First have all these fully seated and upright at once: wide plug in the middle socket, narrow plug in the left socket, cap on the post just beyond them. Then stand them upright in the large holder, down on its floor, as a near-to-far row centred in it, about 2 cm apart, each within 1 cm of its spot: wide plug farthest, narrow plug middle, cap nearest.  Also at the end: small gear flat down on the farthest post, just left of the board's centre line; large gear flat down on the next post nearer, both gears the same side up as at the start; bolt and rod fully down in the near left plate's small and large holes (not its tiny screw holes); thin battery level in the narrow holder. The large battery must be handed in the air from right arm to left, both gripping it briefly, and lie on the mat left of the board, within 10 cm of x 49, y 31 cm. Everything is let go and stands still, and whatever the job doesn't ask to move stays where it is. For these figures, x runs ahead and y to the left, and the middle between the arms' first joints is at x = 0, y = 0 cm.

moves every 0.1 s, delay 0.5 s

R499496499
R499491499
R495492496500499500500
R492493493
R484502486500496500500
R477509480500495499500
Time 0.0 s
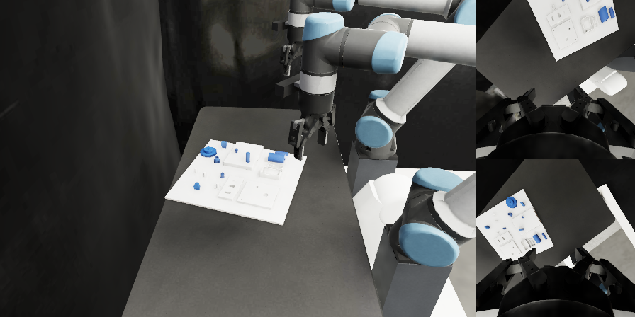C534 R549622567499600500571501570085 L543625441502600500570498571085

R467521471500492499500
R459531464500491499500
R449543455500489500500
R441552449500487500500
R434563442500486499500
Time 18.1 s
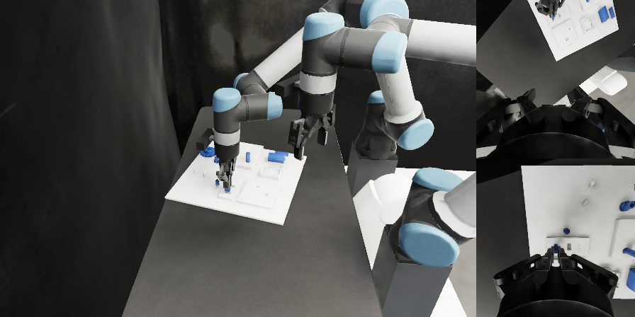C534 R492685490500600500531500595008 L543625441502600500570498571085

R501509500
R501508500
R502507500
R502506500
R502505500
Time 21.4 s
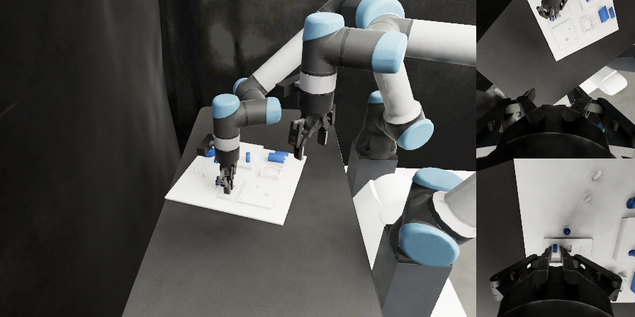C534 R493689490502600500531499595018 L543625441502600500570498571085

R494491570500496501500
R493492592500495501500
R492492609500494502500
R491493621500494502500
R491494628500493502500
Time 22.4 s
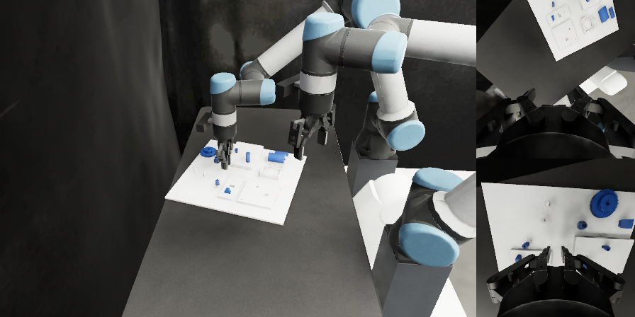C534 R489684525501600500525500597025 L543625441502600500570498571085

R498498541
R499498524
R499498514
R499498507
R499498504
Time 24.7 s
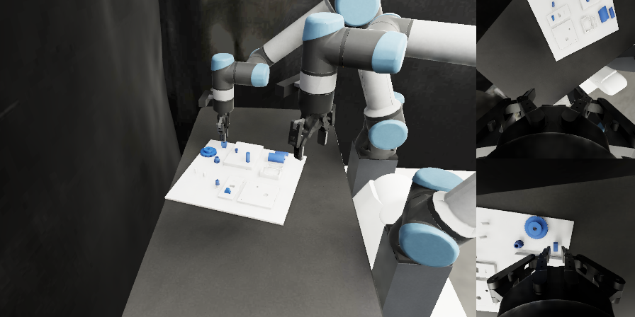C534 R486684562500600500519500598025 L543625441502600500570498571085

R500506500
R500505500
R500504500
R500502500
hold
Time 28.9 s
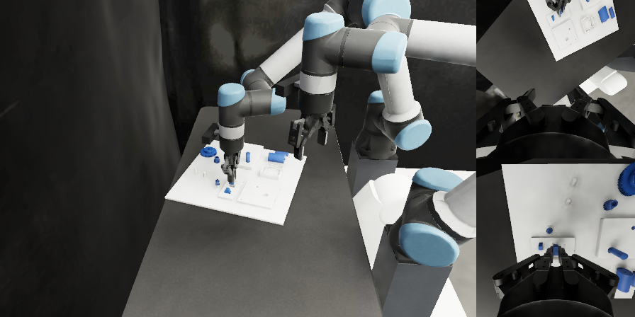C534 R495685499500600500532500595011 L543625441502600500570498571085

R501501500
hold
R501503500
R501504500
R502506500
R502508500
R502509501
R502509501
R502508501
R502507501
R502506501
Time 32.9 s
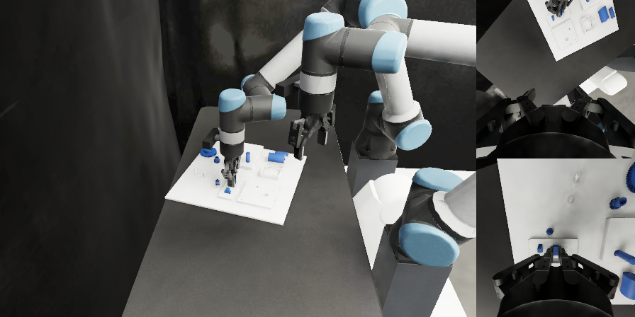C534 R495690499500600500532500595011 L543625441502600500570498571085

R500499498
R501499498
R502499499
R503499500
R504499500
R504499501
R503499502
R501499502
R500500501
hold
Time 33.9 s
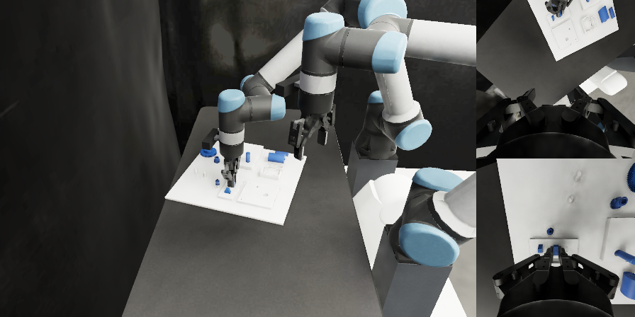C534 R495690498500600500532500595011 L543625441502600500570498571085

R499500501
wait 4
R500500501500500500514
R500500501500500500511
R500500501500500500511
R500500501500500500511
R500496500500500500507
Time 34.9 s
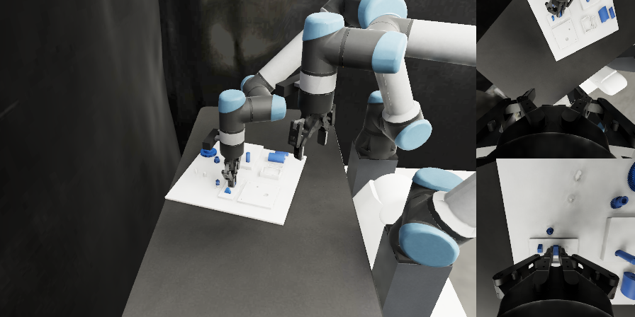C534 R495690498500600500532500595011 L543625441502600500570498571085

R500493500
R500486500
R500479500
R494476500
R488474500
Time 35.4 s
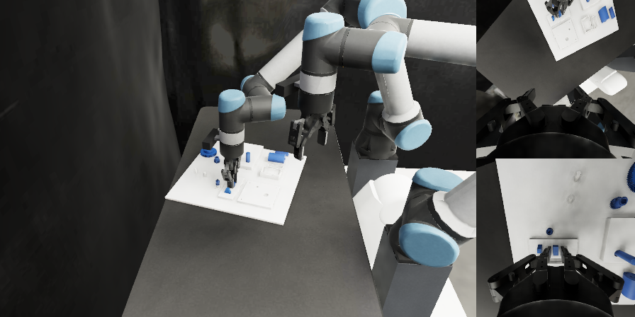C534 R495690499500600500532500595022 L543625441502600500570498571085

R473475501
R460477502
R459484503
R463493503
R474503502
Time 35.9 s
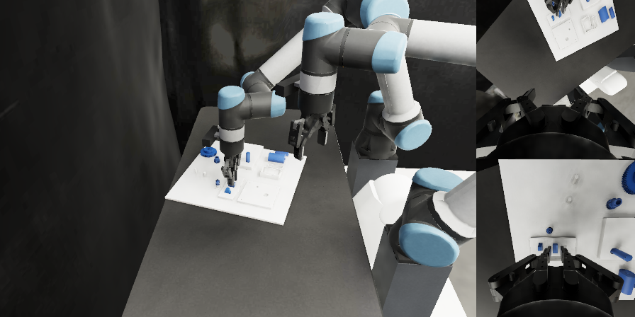C534 R495686499501600500532500595022 L543625441502600500570498571085

R485511501
R492513500
R495513500
R497510500
R498506500
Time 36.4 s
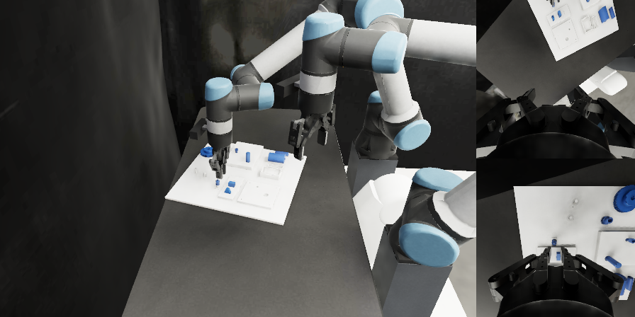C534 R484681500500600500532500595022 L543625441502600500570498571085

R499504499
R499502499
hold
hold
hold
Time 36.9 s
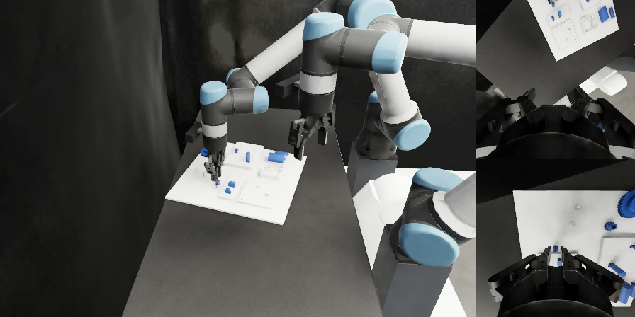C534 R482685500500600500532500595022 L543625441502600500570498571085

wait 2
R500500500500500500478
R500499500500500500478
R500499500500500500478
hold
R500497500500500500488
R500494500
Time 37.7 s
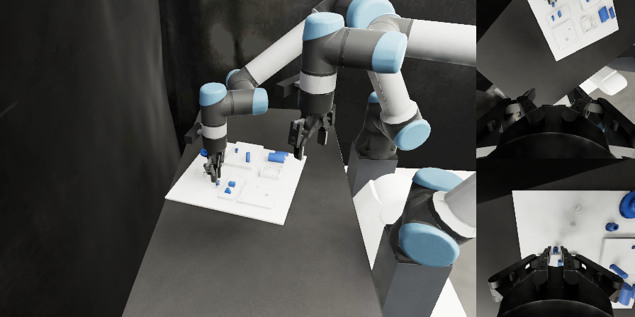C534 R482685500500600500532500595022 L543625441502600500570498571085

R500490500
R500485500
R503485501
R507486502
R524489507
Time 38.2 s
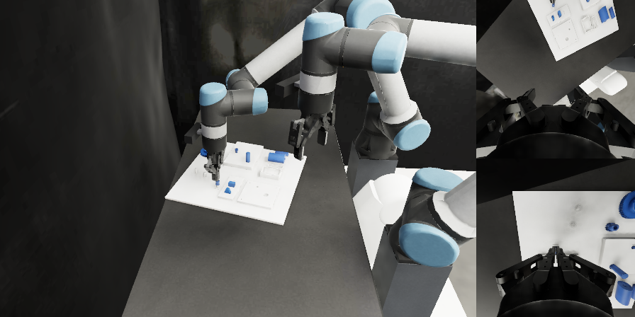C534 R482685500500600500532500595003 L543625441502600500570498571085

R541491512
R568493520
R589495527
R604496532
R614498535
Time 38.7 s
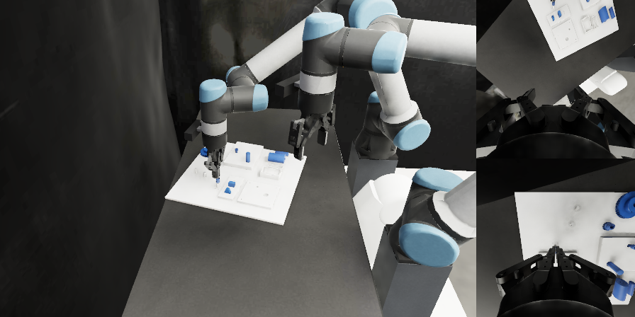C534 R483682500500600500532500595003 L543625441502600500570498571085

R607499533
R598500530
R574502522
R553503516
R532502510
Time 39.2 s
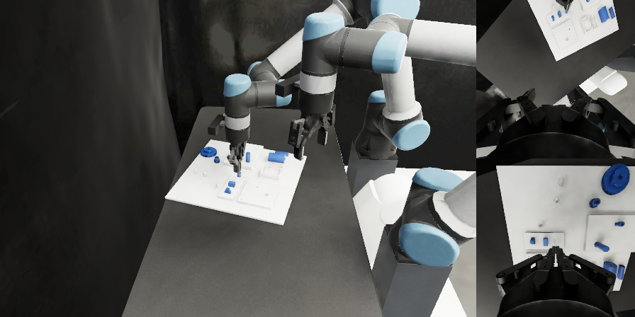C534 R506680507500600500532500595003 L543625441502600500570498571085

R518501506
R510500504
R505500503
R503500502
R502500501
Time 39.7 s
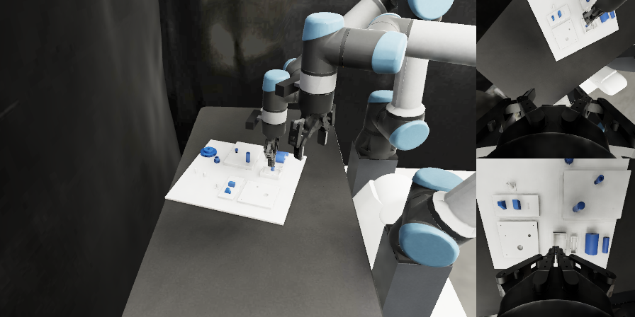C534 R530681514500600500532500595003 L543625441502600500570498571085

hold
hold
hold
hold
hold
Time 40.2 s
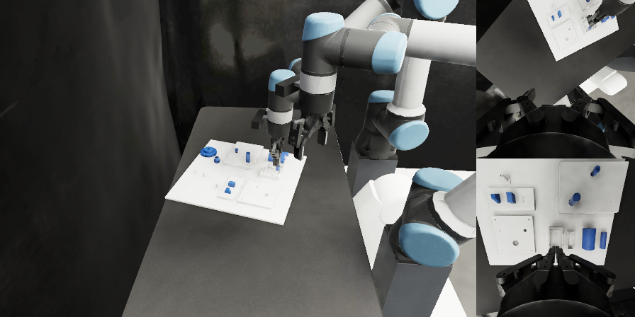C534 R532681515500600500532500595003 L543625441502600500570498571085

R499503500
R500505500500500499497
R500508500
R500510500
R500511500
R500512500
R501512500
R501513500
R501513500
R501512500
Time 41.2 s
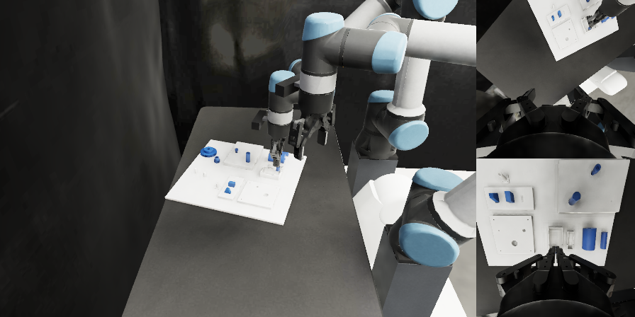C534 R532682515500600500532500595003 L543625441502600500570498571085

R500511500
R500510500
R500509500
R500508500
R501506500
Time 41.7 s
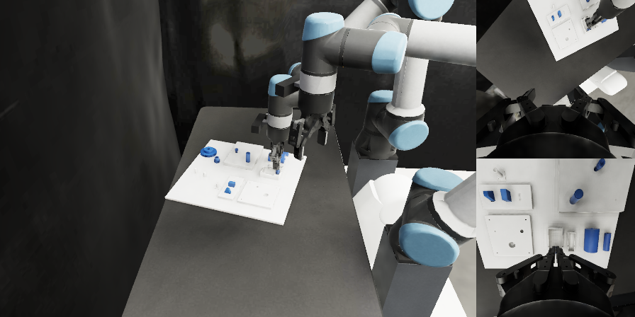C534 R532685515500600500532500595003 L543625441502600500570498571085

R501504500
R501503500
R501503500
R501502500
R501502500
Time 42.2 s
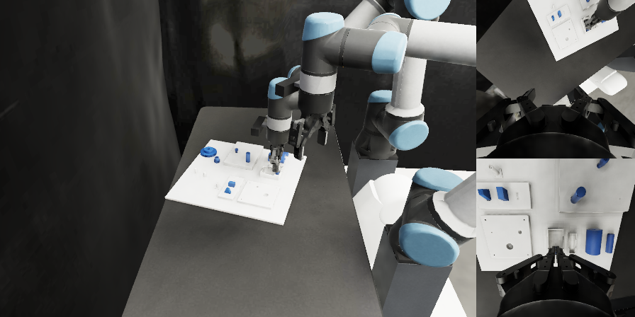C534 R532687515500600500532500595003 L543625441502600500570498571085

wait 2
R500500500500500500514
R500500500500500500507
R500500500500500500507
R500500500500500500507
R500497500
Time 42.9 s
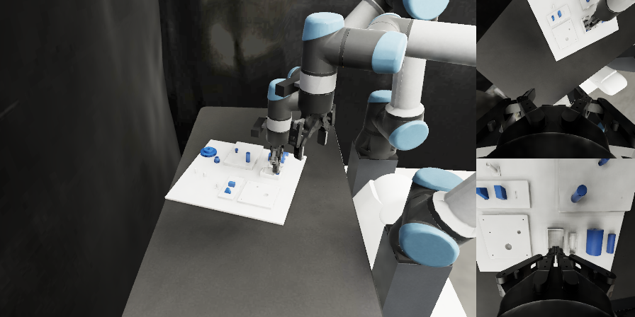C534 R532688515501600500532500595003 L543625441502600500570498571085

R500493500
R500488500
R499482500
R494483497500500500513
R488487494500500501513
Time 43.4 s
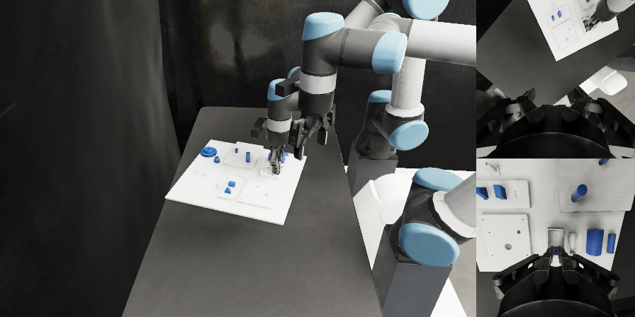C534 R532688515501600500532500595010 L543625441502600500570498571085

R467491482500500501513
R448494470500500501513
R422496454
R403497442
R398498438
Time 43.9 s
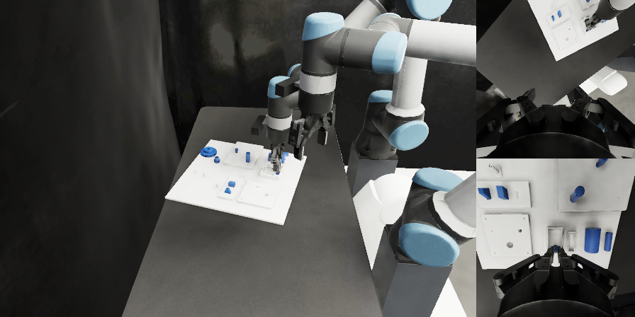C534 R532685515502600500532499595010 L543625441502600500570498571085

R399499438
R420500450
R441500462
R464507476
R480514486
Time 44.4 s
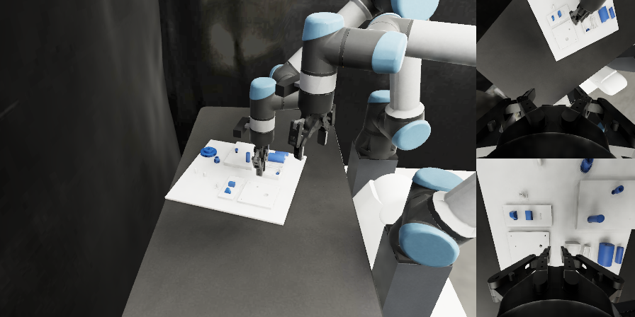C534 R512684504501600500532500595023 L543625441502600500570498571085

R490516492
R494516495
R496511496
R497506497
R498503497
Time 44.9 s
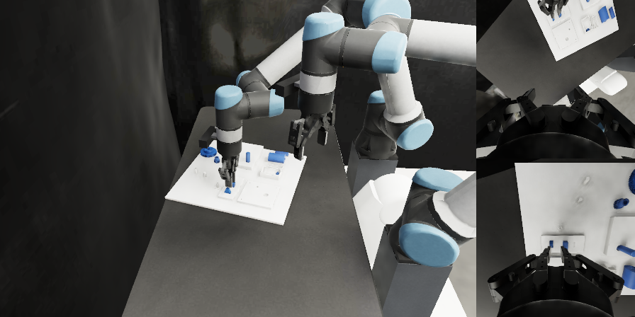C534 R493685491501600500532499595023 L543625441502600500570498571085

R498501497
R499500498
R499499498
R499499499
hold
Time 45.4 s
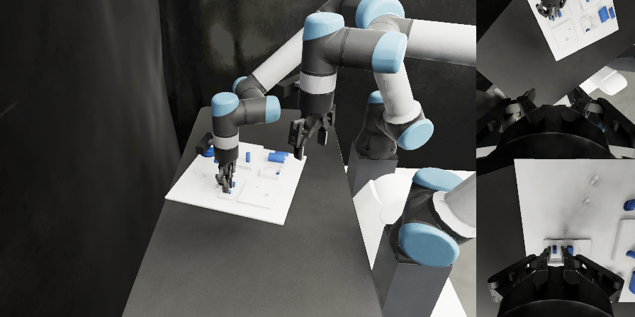C534 R492689491501600500532499595023 L543625441502600500570498571085

hold
hold
hold
R500500500500500501477
R500500500500500501477
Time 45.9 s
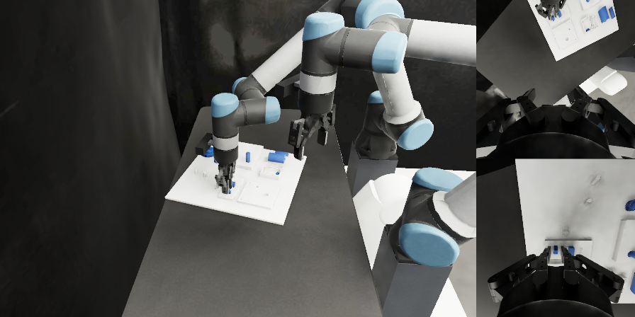C534 R491689490501600500532500595023 L543625441502600500570498571085

R500500500500500501477
hold
R500496500500500500487
R499493500500500500492
R500487500500500500492
R500481500500500500492
R502478502
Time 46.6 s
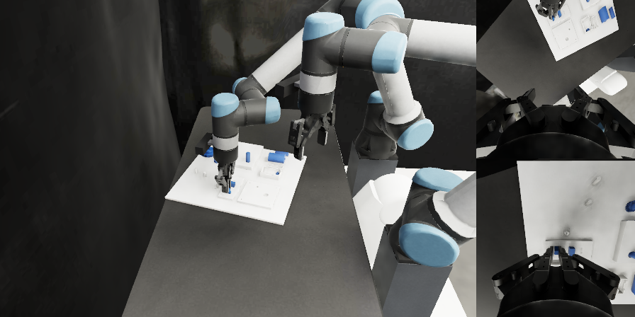C534 R491689490500600500532500595008 L543625441502600500570498571085

R504476504
R517477513
R529478521
R549481535
R565484546
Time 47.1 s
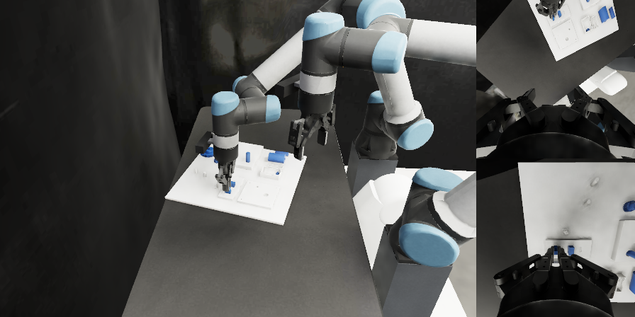C534 R491687490500600500532500595008 L543625441502600500570498571085

R576488555
R584491559
R579496556
R572501550
R554505538
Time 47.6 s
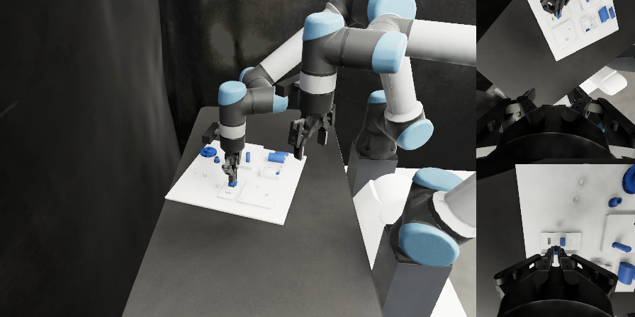C534 R500681496500600500532500595008 L543625441502600500570498571085

R538509527
R523508517
R513505510
R506503505
R503501503
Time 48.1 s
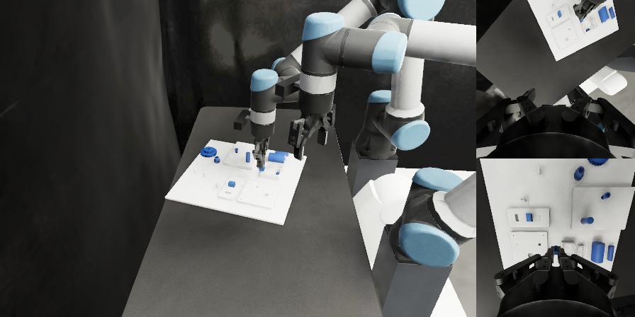C534 R522679512500600500532500595008 L543625441502600500570498571085

R501500502
hold
hold
hold
hold
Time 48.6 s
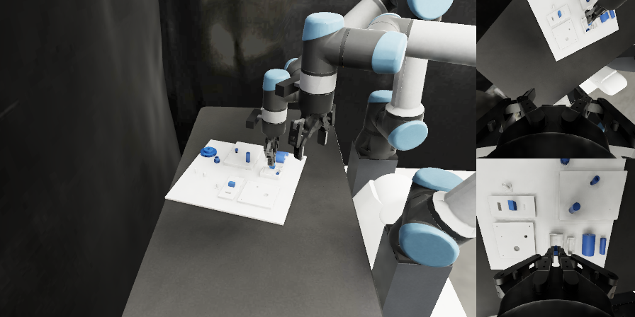C534 R528681516500600500531500595008 L543625441502600500570498571085

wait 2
R500502500
R500505500500500499492
R500508500
R500510500
R500512500
R500512500
R500513500
R500513500
R500513500
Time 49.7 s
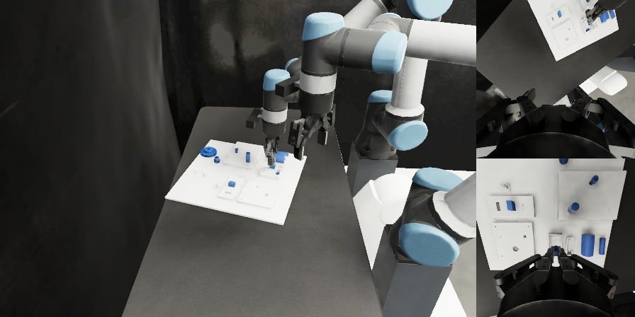C534 R528682517500600500532500595008 L543625441502600500570498571085

R500512500
R500511500
R500510500
R500509500
R500508499
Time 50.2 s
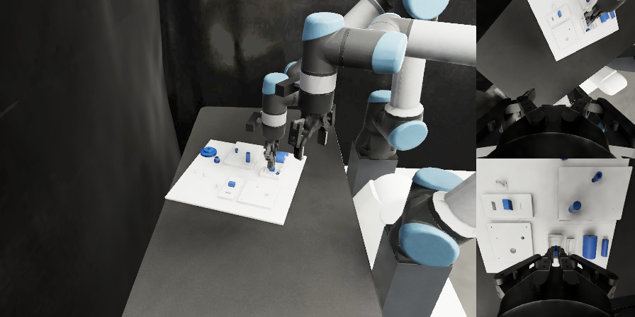C534 R528685517500600500532500595008 L543625441502600500570498571085

R500506499
R500505499
R501503499
R501503499
R501502500
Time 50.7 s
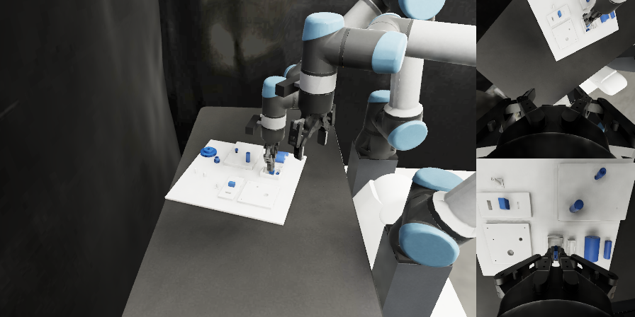C534 R528687517500600500532500595008 L543625441502600500570498571085

hold
hold
R500500499500500500514
R500500499500500500505
R500500500500500500505
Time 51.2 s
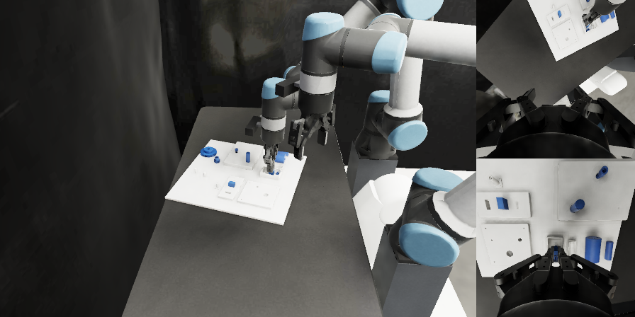C534 R528688517500600500532500595008 L543625441502600500570498571085

R500500500500500500505
R500496500
R500493500
R500487500
R499481500
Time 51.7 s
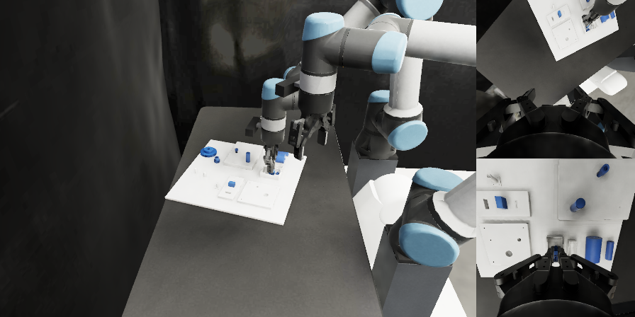C534 R528689517501600500532500595013 L543625441502600500570498571085

R492482496500500500512
R485483492500500501512
R459488479500500501512
R436491466500500501512
R416496455
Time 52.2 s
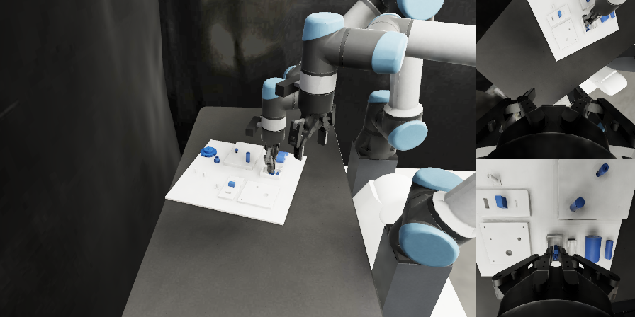C534 R528687517501600500532499595013 L543625441502600500570498571085

R403499448
R416502454
R432503463
R456509476
R475513486
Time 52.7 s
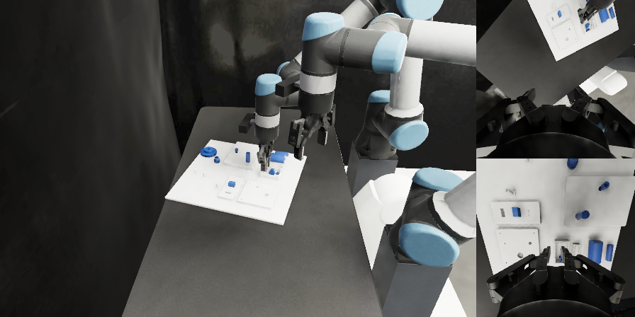C534 R518683511501600500532500595025 L543625441502600500570498571085

R487514493
R493513496
R495509498
R497505499
R497502499
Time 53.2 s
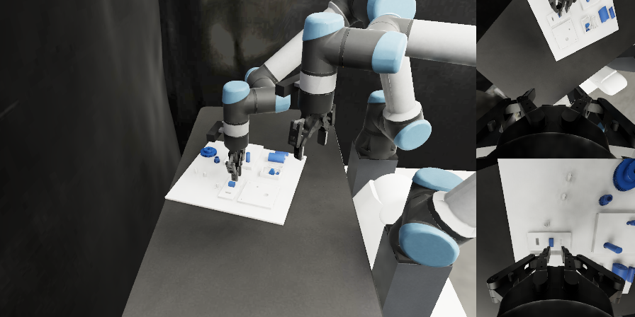C534 R497685500501600500532500595025 L543625441502600500570498571085

R498500499
R498500500
R498499500
hold
hold
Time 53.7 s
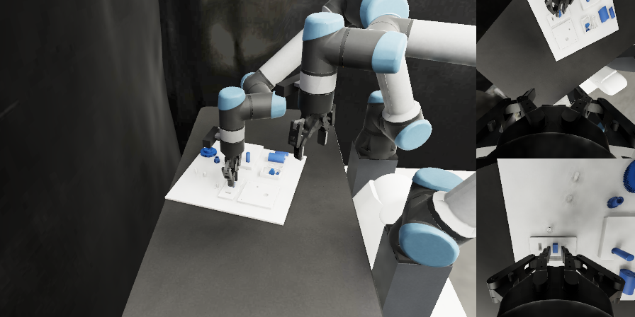C534 R496688499501600500532500595025 L543625441502600500570498571085

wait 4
R500500500500500500475
R500500500500500500475
R500500500500500500475
hold
R499496500500500500485
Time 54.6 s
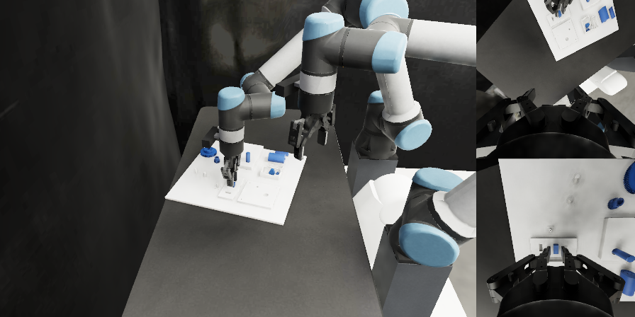C534 R495688498500600500532500595025 L543625441502600500570498571085

R499493500500500500489
R499487500500500500489
R499481500500500500489
R505477504
R512475508
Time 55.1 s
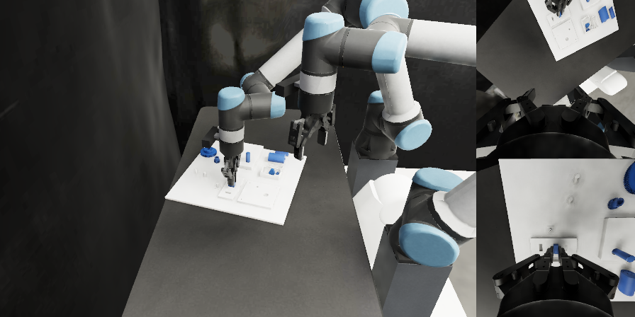C534 R495688498500600500532500595011 L543625441502600500570498571085

R534476523
R556478537
R574483549
R586488556
R575495548
